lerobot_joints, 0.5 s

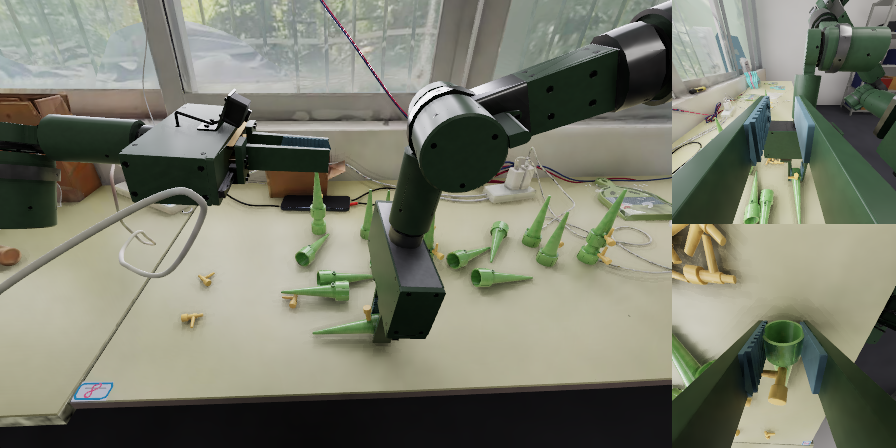R joints 45 90 -19 -102 -48 -62 -7, 416 -58 20, 3 10 -99, -100 -5 -4, 27. L joints -37 48 21 -125 -53 -12 -61, 444 23 252, 6 -99 -9, -100 -6 0, 22. Torso joints 371. Base. Head 0 35. Camera 131 -2 377, 83 1 -56, 1 -100 -1
{"right_j1.pos": 44.6, "right_j2.pos": 89.9, "right_j3.pos": -19.4, "right_j4.pos": -102.1, "right_j5.pos": -47.9, "right_j6.pos": -62.1, "right_j7.pos": -7.5, "right_grip.pos": 31, "left_j1.pos": -37.1, "left_j2.pos": 48.5, "left_j3.pos": 21.1, "left_j4.pos": -124.9, "left_j5.pos": -52.5, "left_j6.pos": -12.1, "left_j7.pos": -61.3, "left_grip.pos": 26, "t1.pos": 371.0, "forward.pos": 0.0, "left.pos": 0.0, "turn_left.pos": 0.0, "pan.pos": 0.0, "tilt.pos": 34.5}

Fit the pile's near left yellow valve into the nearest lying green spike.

{"right_j1.pos": 44.4, "right_j2.pos": 90.0, "right_j3.pos": -19.6, "right_j4.pos": -102.3, "right_j5.pos": -48.2, "right_j6.pos": -61.7, "right_j7.pos": -7.3, "right_grip.pos": 51, "left_j1.pos": -37.1, "left_j2.pos": 48.5, "left_j3.pos": 21.1, "left_j4.pos": -124.9, "left_j5.pos": -52.5, "left_j6.pos": -12.1, "left_j7.pos": -61.3, "left_grip.pos": 25, "t1.pos": 371.0, "forward.pos": 0.0, "left.pos": 0.0, "turn_left.pos": 0.0, "pan.pos": 0.0, "tilt.pos": 34.5}
